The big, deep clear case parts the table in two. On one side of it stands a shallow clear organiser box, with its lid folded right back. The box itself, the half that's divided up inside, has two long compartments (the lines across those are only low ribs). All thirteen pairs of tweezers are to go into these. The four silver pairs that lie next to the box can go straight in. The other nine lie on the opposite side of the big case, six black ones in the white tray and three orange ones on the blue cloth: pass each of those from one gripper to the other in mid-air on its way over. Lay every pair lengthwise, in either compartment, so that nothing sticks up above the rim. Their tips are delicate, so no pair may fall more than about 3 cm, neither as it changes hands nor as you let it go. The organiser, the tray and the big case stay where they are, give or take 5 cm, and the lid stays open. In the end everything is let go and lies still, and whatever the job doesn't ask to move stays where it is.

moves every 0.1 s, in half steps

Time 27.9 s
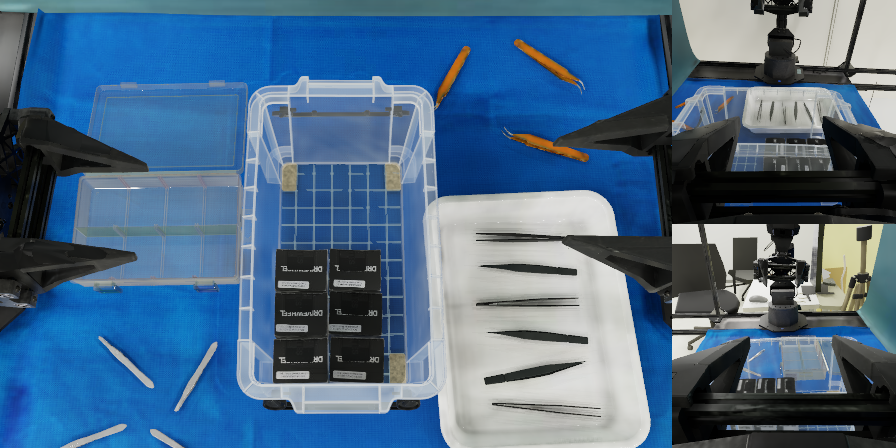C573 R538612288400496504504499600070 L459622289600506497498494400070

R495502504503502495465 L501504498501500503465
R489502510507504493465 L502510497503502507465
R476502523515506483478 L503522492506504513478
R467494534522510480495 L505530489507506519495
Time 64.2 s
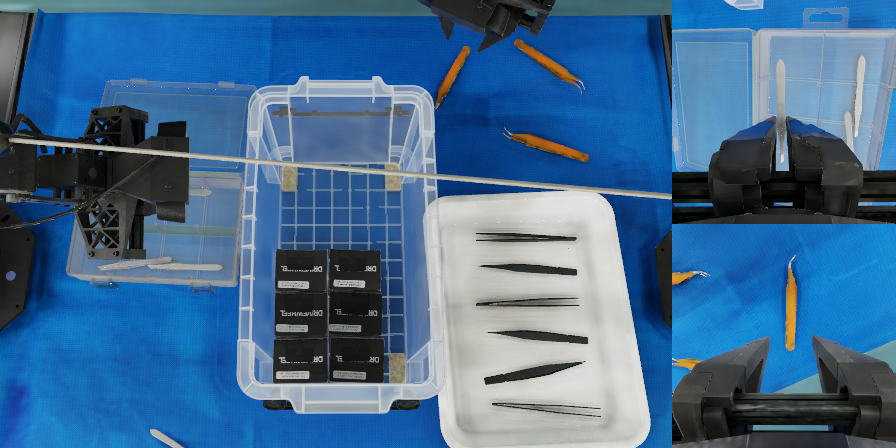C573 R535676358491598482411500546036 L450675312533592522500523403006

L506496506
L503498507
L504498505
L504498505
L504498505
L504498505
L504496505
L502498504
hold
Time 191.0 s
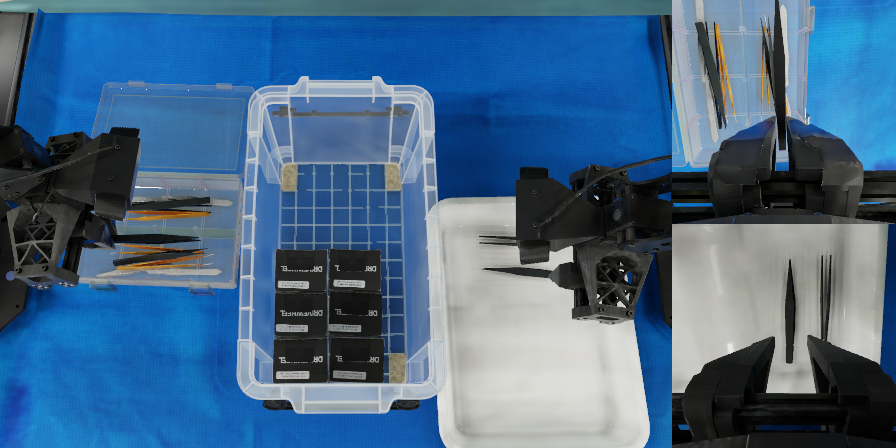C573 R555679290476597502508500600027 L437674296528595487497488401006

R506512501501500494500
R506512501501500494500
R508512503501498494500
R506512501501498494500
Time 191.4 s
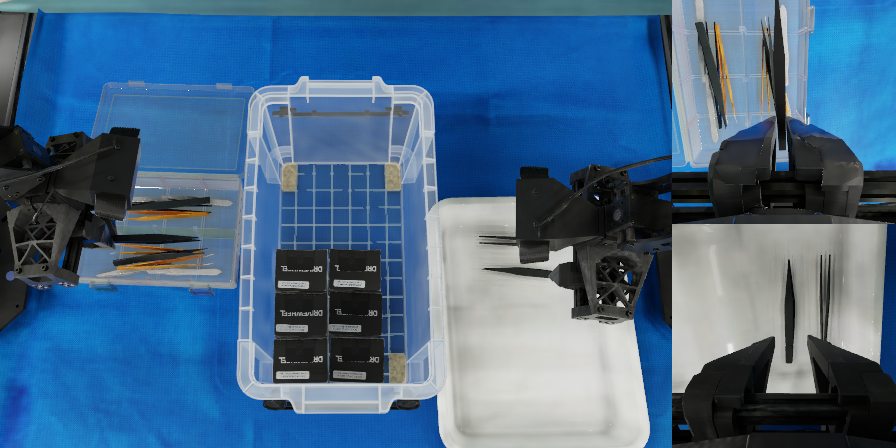C573 R555679290476597502508500600027 L437674296528595487497488401006

R511526502500500493500 L500508500
R514540500500498493500 L500514500
R516558501501500494500 L500528500
R516570501501498494500 L498536499
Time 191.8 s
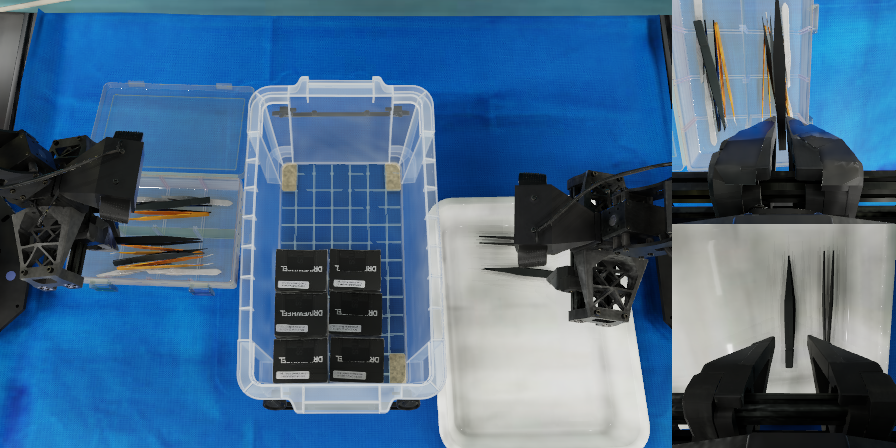C573 R556684290476597502509500600027 L437677296528595487497488401006

R514566500501498494500 L498540496
R513556498500498493500 L499540494
R513542498500498493500 L499536494
R512534500500498493500 L499532494
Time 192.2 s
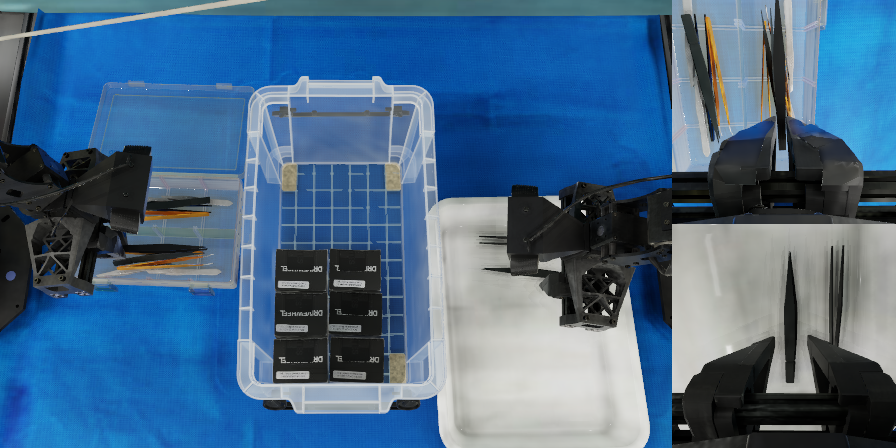C573 R556691290476597502509500600027 L437684296528595487498488401006

R512526500500498493500 L499528494
R513524501500498493500 L498524496
R513522501501500494492 L498518496
R513520501500500493492 L498516496
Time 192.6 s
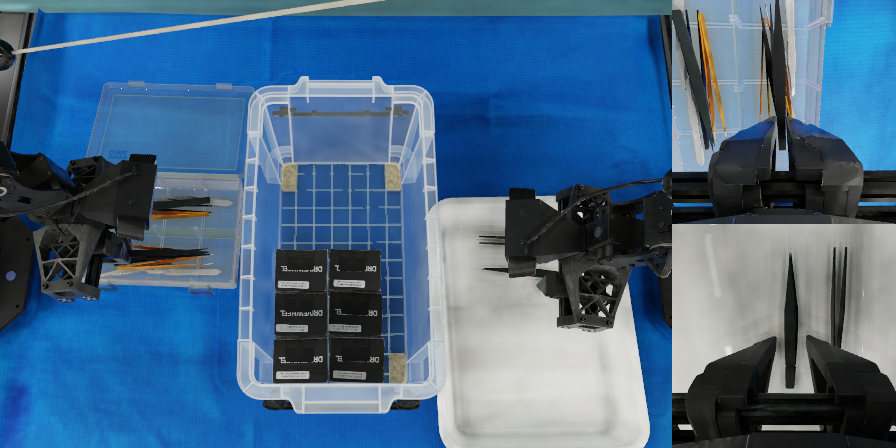C573 R556692290475597502508500600024 L437687296528595488498488401006

R514518500500498493490 L499510497
R515518498501498491493 L499508497
R517518499501498491483 L498504496500502500514
R520520498499500490486 L498502496500502500507
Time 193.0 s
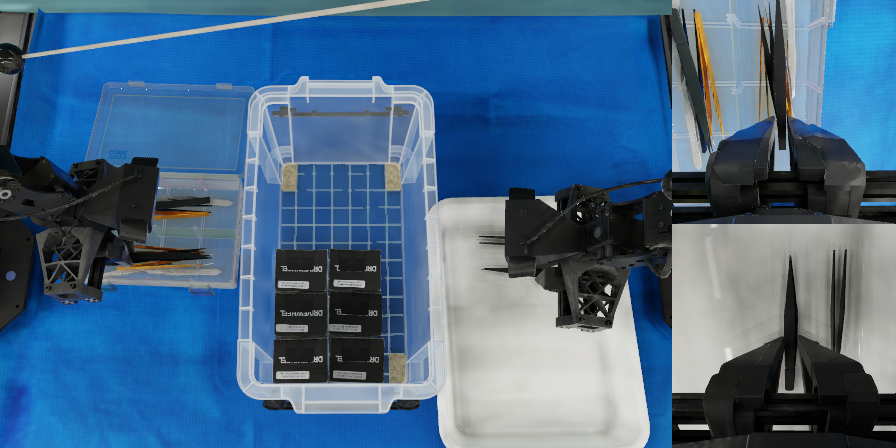C573 R555692290474597502508500600010 L437689295528595488498488401012

R517518499499500490492
R517518499501498491492
R519518500499500490492
R517518499499500490492
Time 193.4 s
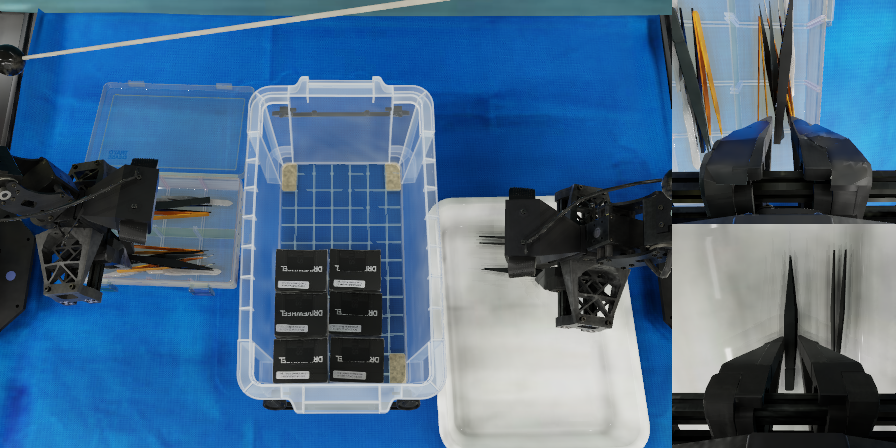C573 R555692290474597502508500600010 L437689295528595487498488401013

R519520500499500490492
R517506499501498491492 L499484502
R517494499501498491492 L500468504
R516464501501500491492 L505428510503498499500
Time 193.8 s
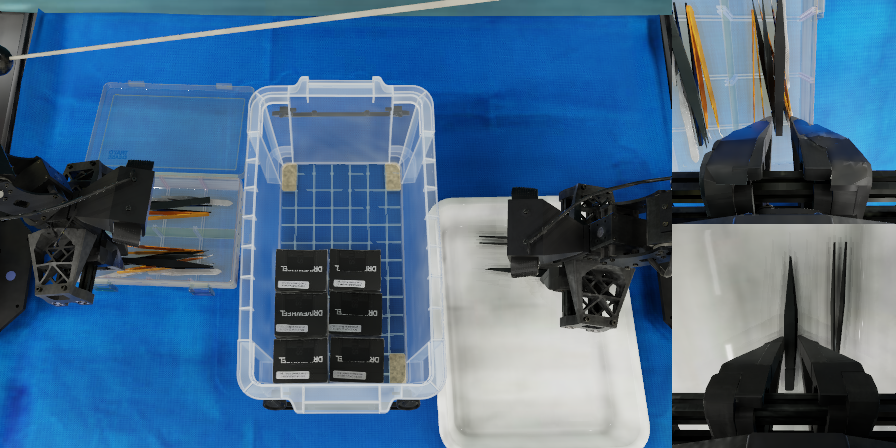C573 R557691290477597502508500600009 L435686294527595486496487401013

R509436501500500493492 L514394516507498497500
R498416503498498496492 L522392521524498496528
R493408507 L527404521538498495528
R485406517497498498492 L536416518545504495517
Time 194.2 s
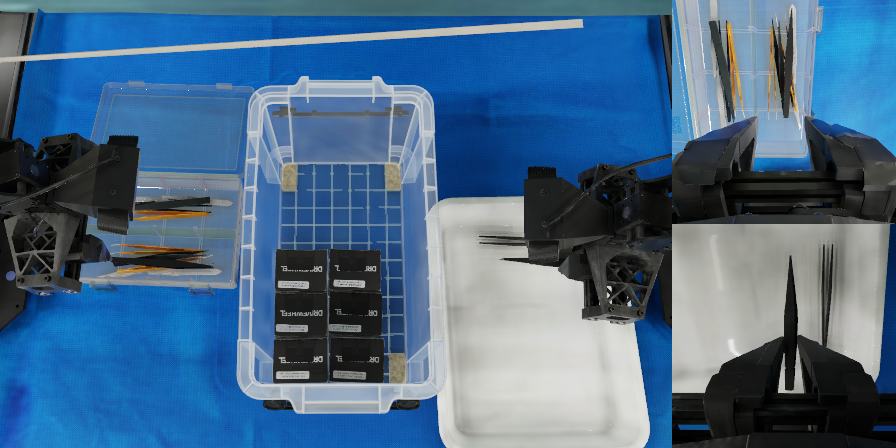C573 R557675290477597500507501600009 L438670297526596500499501400040

R482408522495498497492 L543420522548504495500
R472410530492498497492 L547422527550502496500
R467412534492498497492 L553424528549502493500
R459418540492500497492 L556430528550502496500
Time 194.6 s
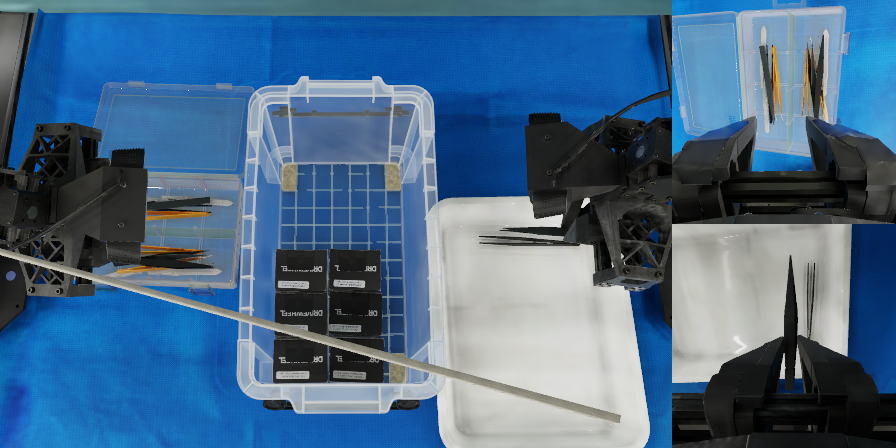C573 R553659295477597496505505600009 L444659300527592527497529404041

R452424543492500497492 L560430528548500495500
R448436545493500496492 L559436527546500494500
R448444545493498496492 L558440529544500494500
R458460537 L546450521532498494500
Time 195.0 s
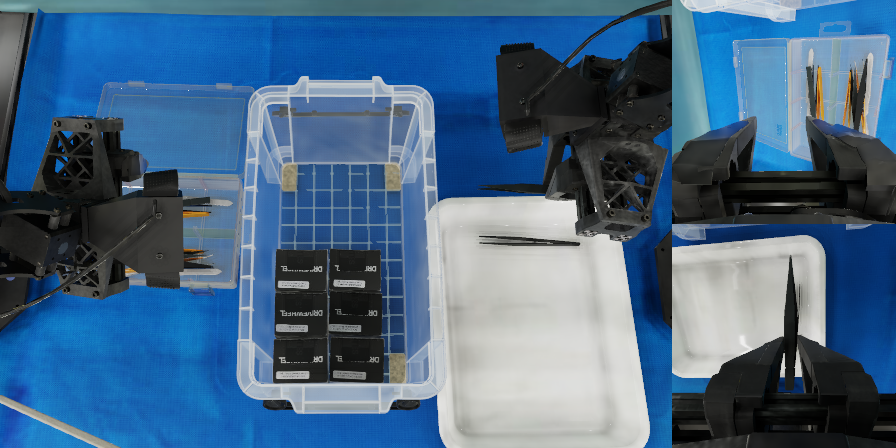C573 R546648300477597493504508600009 L452652304527583548495551414041

R454466540495500497492 L546452521532498494500
R448464543494498499492 L551448524536498492500
R454472540495500497492 L547454520530498493500
R450474542495500497492 L548452521531498491500
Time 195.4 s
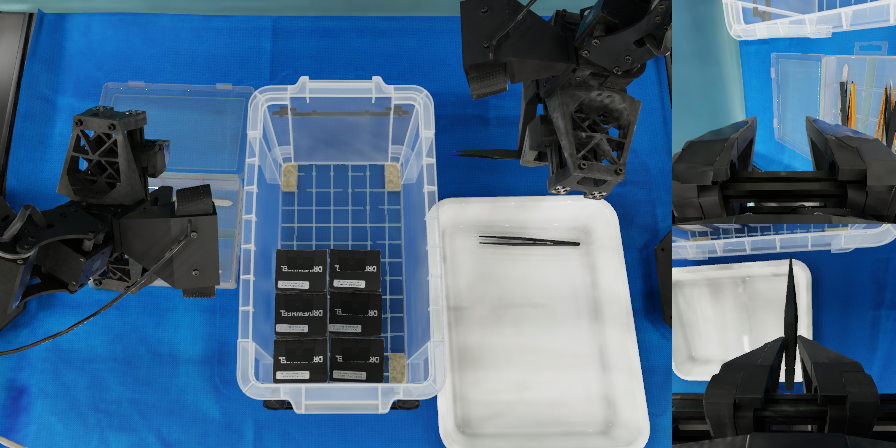C573 R539641306477597490503511599009 L458646307527573563495566425041

R443474547494498499492 L552450523536498492500
R449480541494498499492 L545454519531498491500
R446482544 L548454521531498491500
R438480546494498499492 L553452524536498492500
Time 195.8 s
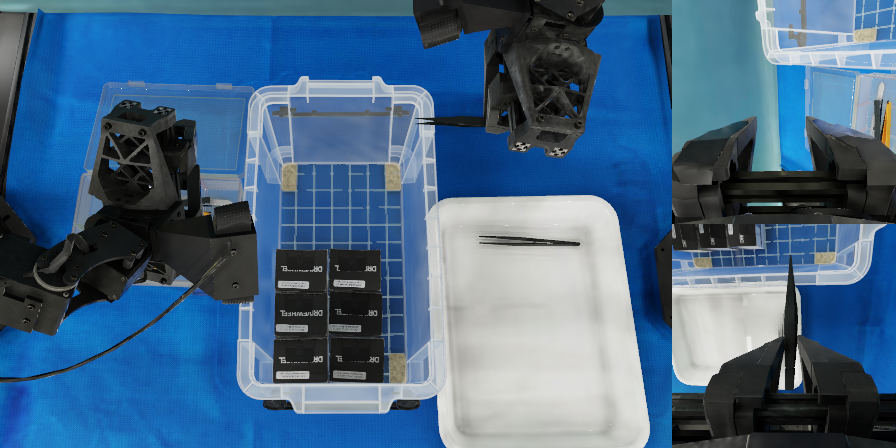C573 R529636313478597486502514599009 L466641311528558577495580441041

R445484539 L546456521530498490500
R444488541495500497492 L548454521532498490500
R436486543494498499492 L553452524535498489500
R443490538 L547456520530498490500
